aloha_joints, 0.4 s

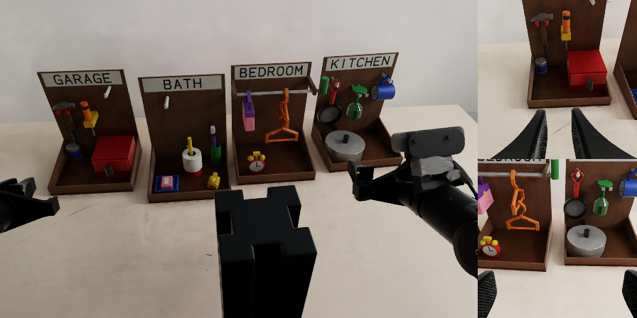R joints 0 54 -8 7 -23 -5, 280 -271 196, 94 10 -33, 10 -99 0, 96. L joints -2 54 -7 4 -22 -3, 278 300 189, 94 -1 -34, -1 -100 0, 19. Camera -132 -8 579, 76 -5 -65, -7 -100 0
[-0.028, 0.937, -0.129, 0.065, -0.386, -0.052, 0.19, 0.007, 0.942, -0.135, 0.113, -0.397, -0.094, 0.96]

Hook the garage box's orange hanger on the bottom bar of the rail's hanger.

[-0.028, 0.937, -0.129, 0.065, -0.386, -0.052, 0.18, 0.004, 0.936, -0.118, 0.129, -0.402, -0.112, 0.97]
